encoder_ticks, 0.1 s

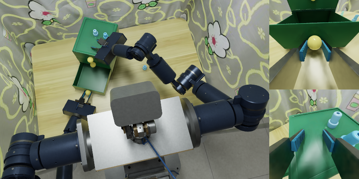R joints 145 -111 -117 -69 18 70 -4, 493 109 247, 58 58 -58, 71 -71 0, 42. L joints 118 85 92 96 -82 -21 -91, 306 226 40, 81 -40 -43, -45 -89 -2, 31. Camera -36 22 1227, 25 -5 -97, -21 -98 0
3702,782,714,1267,2248,2849,2003,42,3392,3010,3099,3138,1115,1807,1011,31

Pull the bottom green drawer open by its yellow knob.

3747,770,741,1228,2248,2941,2015,42,3392,3010,3100,3138,1115,1807,1010,0
